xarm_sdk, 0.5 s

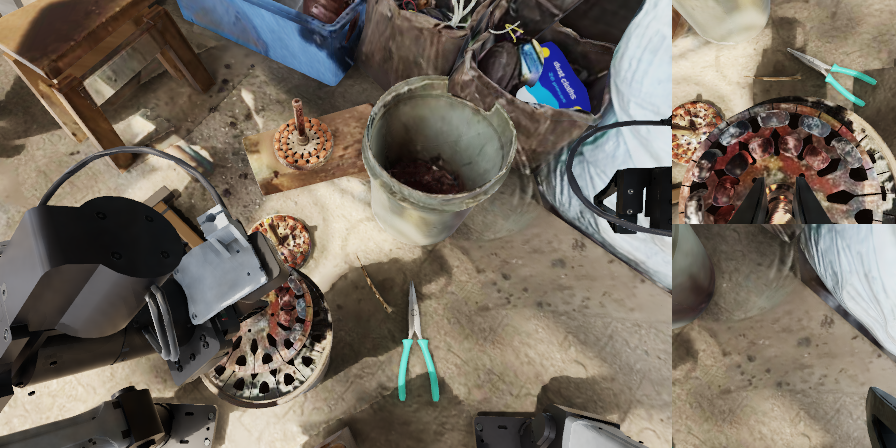R 278 -351 319, 48 -1 -88, 2 -100 2, 98. L 140 96 343, 33 -51 -80, -84 -54 -1, 15. Camera 52 0 723, 42 3 -91, 4 -100 -2
right.set_servo_cartesian([277.6, -351.1, 318.7, 178.5, -28.6, 1.8])
right.set_gripper_position(850)
left.set_servo_cartesian([140.3, 95.9, 343.2, -179.4, -37.1, -58.0])
left.set_gripper_position(130)

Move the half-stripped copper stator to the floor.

left.set_servo_cartesian([180.4, 127.6, 382.7, -180.7, -40.1, -45.2])
left.set_gripper_position(0)
